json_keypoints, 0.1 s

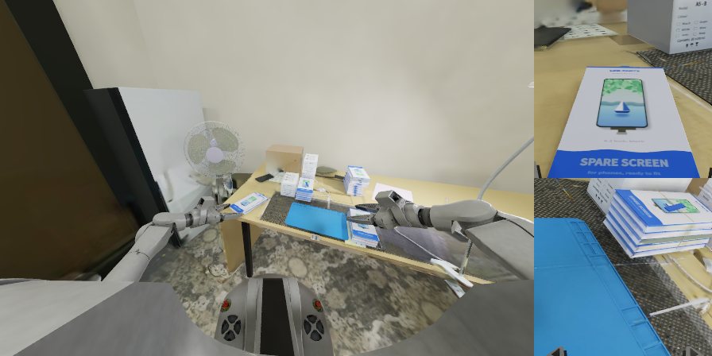R 281 -366 117, 74 34 -58, 59 -73 34, 69. L 410 207 27, 69 -63 -35, -68 -73 0, 102. Base. Camera -242 27 565, 89 0 -46, 0 -100 0
{"right": {"points": [192.0, -406.0, 185.9, 254.9, -333.2, 101.4, 307.9, -398.1, 132.1]}, "left": {"points": [327.1, 282.8, 69.3, 368.4, 161.8, 27.2, 451.1, 251.5, 27.4]}, "base": [0.0, 0.0, 0.000]}

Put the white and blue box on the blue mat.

{"right": {"points": [192.1, -406.0, 185.8, 254.7, -332.8, 101.3, 308.1, -398.1, 132.1]}, "left": {"points": [320.2, 289.4, 76.0, 358.3, 165.7, 32.9, 447.2, 260.3, 35.2]}, "base": [-0.1, 0.0, 0.000]}
